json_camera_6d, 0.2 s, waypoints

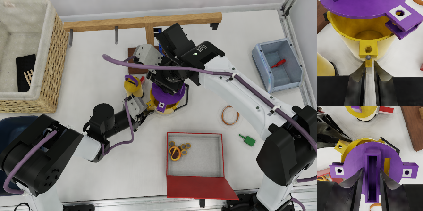R 25 -64 738, -43 10 90, 35 -89 27, 23. L -31 14 814, 82 -42 38, 54 79 -29, 8. Camera 811, -1 -33 -94
{"right": {"position": [0.025, -0.064, 0.738], "rotation": [-0.831, -0.434, -0.348, 0.353, -0.895, 0.273], "gripper": 0.023}, "left": {"position": [-0.031, 0.014, 0.814], "rotation": [0.181, -0.442, -0.879, 0.542, 0.790, -0.286], "gripper": 0.008}}

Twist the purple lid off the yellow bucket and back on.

{"right": {"position": [0.017, -0.054, 0.740], "rotation": [-0.827, -0.434, -0.358, 0.335, -0.891, 0.307], "gripper": 0.000}, "left": {"position": [-0.031, 0.014, 0.814], "rotation": [0.181, -0.447, -0.876, 0.552, 0.783, -0.286], "gripper": 0.000}}
